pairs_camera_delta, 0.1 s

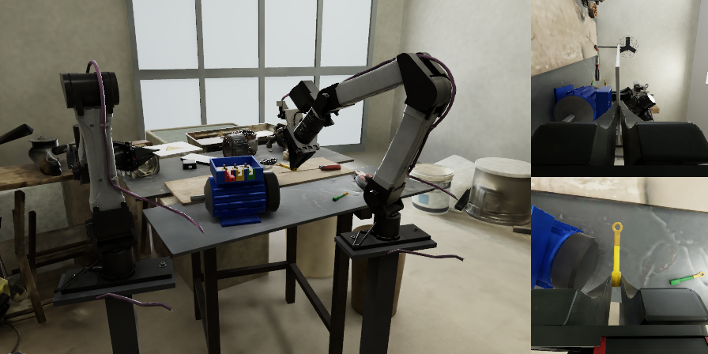R 82 -38 1181, -41 52 75, 81 -17 56, 13. L -312 -71 1124, 57 -26 78, -1 -95 -30, 4. Camera 484, 0 -95 -32

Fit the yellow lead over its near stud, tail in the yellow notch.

R: position x=-26 y=-36 z=-39 rotation rx=+1.9 ry=+7.8 rz=+5.1 grip=-13 | L: position x=+0 y=+0 z=+0 rotation rx=+0.0 ry=+0.1 rz=+0.1 grip=-4
